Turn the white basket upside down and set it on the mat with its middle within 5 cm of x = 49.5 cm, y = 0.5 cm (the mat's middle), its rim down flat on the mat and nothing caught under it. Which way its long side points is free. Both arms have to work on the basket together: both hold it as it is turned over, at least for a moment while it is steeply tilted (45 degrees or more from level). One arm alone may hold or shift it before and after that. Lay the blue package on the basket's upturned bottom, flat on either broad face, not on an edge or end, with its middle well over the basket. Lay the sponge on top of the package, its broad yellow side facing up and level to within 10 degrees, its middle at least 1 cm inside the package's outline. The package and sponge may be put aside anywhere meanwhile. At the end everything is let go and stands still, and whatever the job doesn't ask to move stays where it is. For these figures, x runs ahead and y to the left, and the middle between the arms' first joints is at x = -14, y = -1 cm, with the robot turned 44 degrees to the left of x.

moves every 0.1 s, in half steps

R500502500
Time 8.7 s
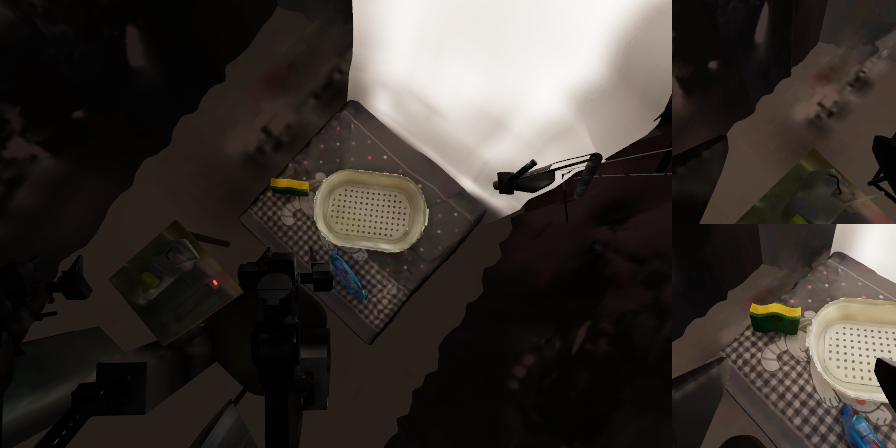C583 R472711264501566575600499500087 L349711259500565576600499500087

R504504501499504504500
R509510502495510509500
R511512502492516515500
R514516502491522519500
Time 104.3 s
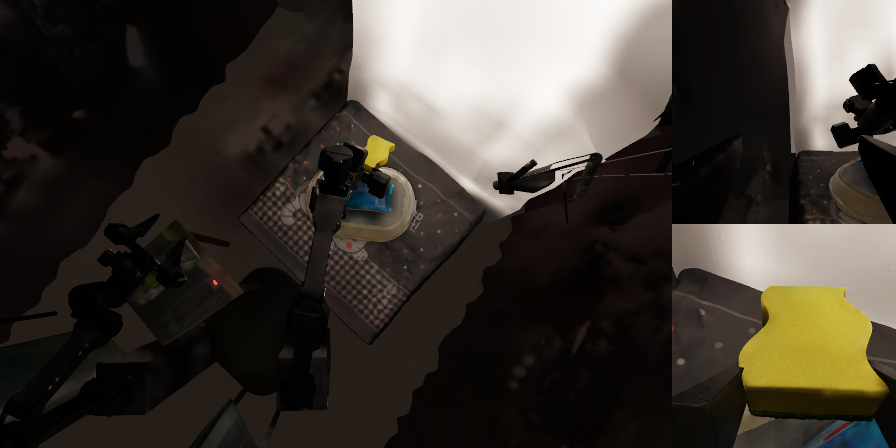C583 R518748324548565559586479453059 L412702275565491576576504435070

R497502492510500501500
R495500490513498501500
R493498483516498501500
R492498476518498500500
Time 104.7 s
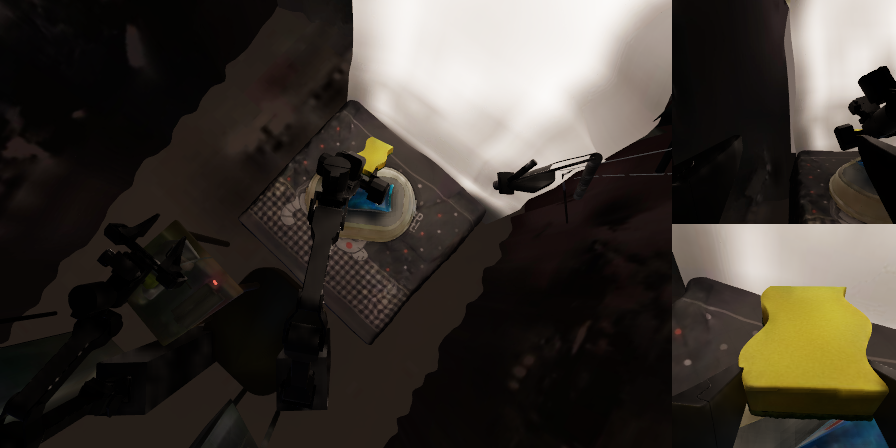C583 R517748321548559565586483452059 L412702275565491576576504435070

R490500469521498500500
R488500465521498500500
R486502458521498500500
R486502453521498500500
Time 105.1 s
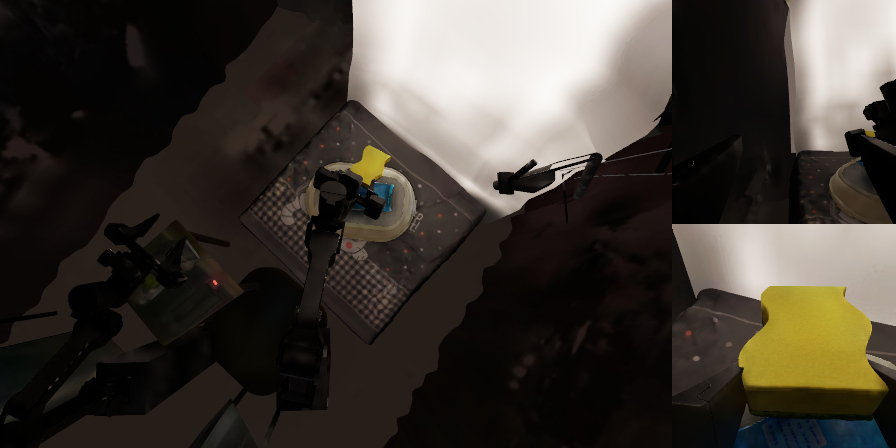C583 R515747314547549573587491451059 L412702275565491576576504435070

R486500450521498500500
R487500448518496500500
R487500451516496501500
R489500452514498499500
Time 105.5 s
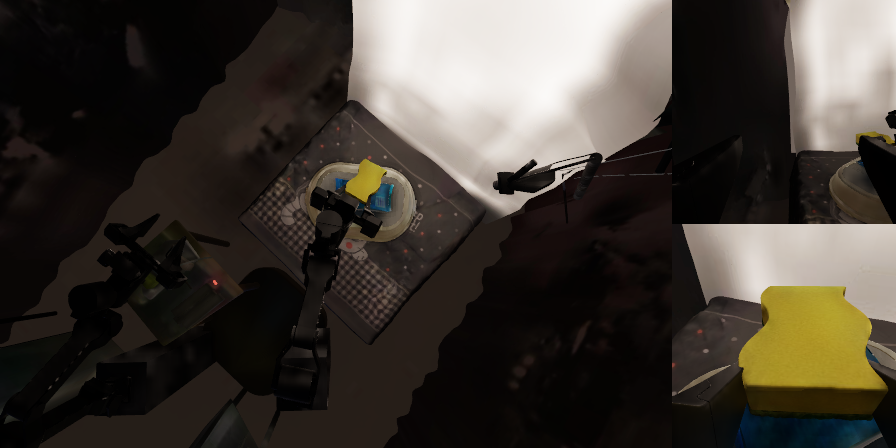C583 R512747305545541579588496452059 L412702275565491576576504435070

R488498460513498501500
R490502469508498500500
R496498483506500500500
R500500494
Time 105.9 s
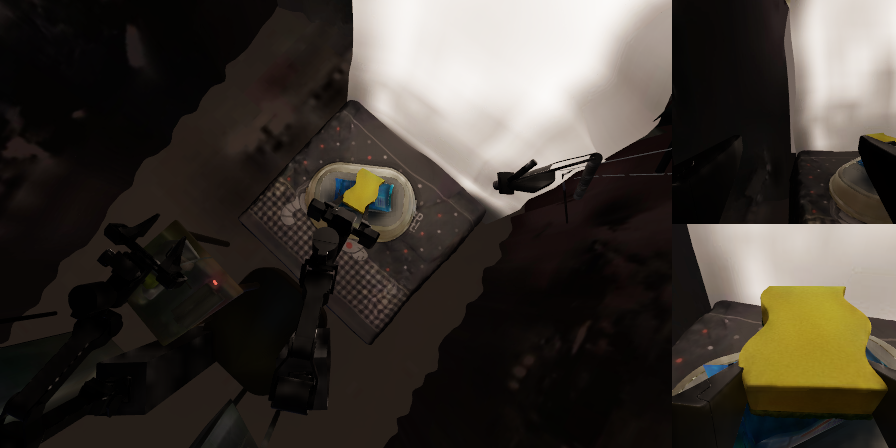C583 R511747298545535582588499452059 L412702275565491576576504435070

hold
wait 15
R499512499
R500524500
R500532500
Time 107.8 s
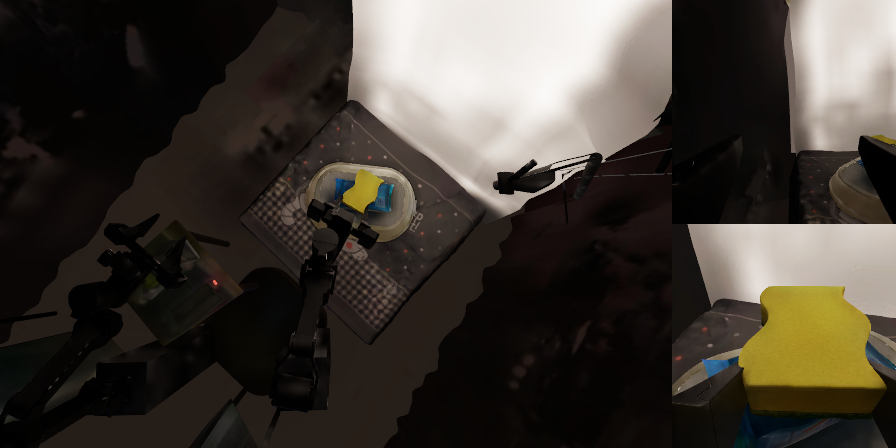C583 R511749298545535582588500452058 L412702275565491576576504435070

R501530499
R500514500500500500517
R500506500500500500517
R500500500500500500510
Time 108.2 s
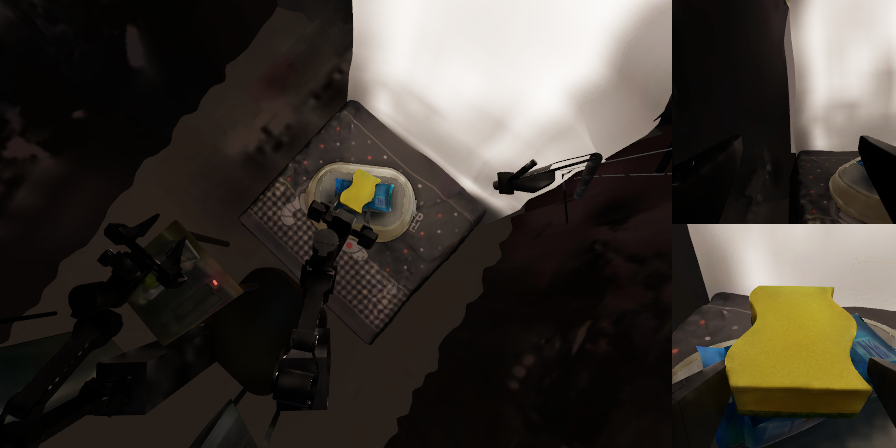C583 R511752298545535582588500452076 L412702275565491576576504435070

hold
hold
hold
hold
